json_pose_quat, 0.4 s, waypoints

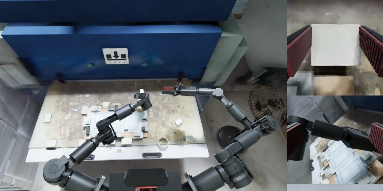R 562 -146 363, 20 96 -19, 75 -28 -59, 84. L 691 2 79, 52 0 -85, 0 -100 0, 59. Camera -101 17 1352, 53 -2 -85, -3 -100 1
{"right": {"position": [0.562, -0.146, 0.363], "rotation": [0.538, -0.723, -0.270, -0.339], "gripper": 0.084}, "left": {"position": [0.691, 0.002, 0.079], "rotation": [0.001, 0.962, 0.003, 0.271], "gripper": 0.059}}

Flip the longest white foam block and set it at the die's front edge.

{"right": {"rotation": [0.536, -0.724, -0.276, -0.336], "gripper": 0.086}, "left": {"position": [0.677, 0.001, 0.023], "rotation": [0.003, 0.963, 0.003, 0.269], "gripper": 0.053}}
